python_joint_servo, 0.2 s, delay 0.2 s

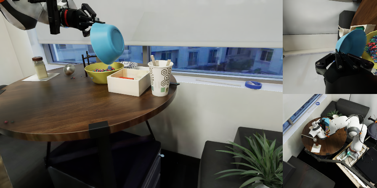R joints 35 10 5 -116 -74 83 41, 552 113 245, 41 -90 -17, -5 16 -99, 4. Camera 152 -488 253, 65 63 -42, 69 -73 -3
arm.servo_j([0.614, 0.181, 0.087, -2.028, -1.299, 1.450, 0.709])
arm.gripper.move(0.004)

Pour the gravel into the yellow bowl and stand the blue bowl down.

arm.servo_j([0.618, 0.182, 0.093, -2.037, -1.299, 1.457, 0.694])
arm.gripper.move(0.000)
